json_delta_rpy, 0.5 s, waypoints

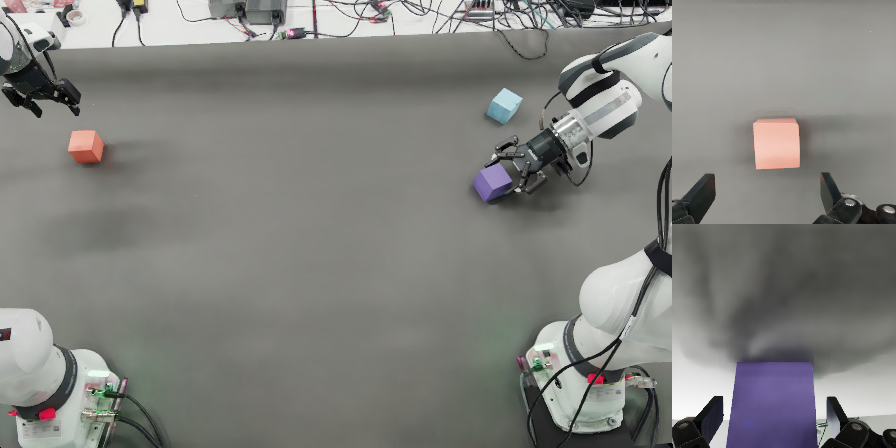R 434 -452 32, -28 77 -57, -94 -34 0, 84. L 612 610 158, 2 0 -100, 0 -100 0, 84. Camera -161 -17 1033, 45 -2 -89, -6 -100 0

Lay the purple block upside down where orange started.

{"right": {"position": {"x": 10.7, "y": -28.2, "z": 71.8}, "rotation": {"roll": -0.2, "pitch": -0.1, "yaw": 0.4}, "grip": 1.00}, "left": {"position": {"x": -0.5, "y": -0.3, "z": 0.1}, "rotation": {"roll": 0.0, "pitch": 0.3, "yaw": 0.1}}}
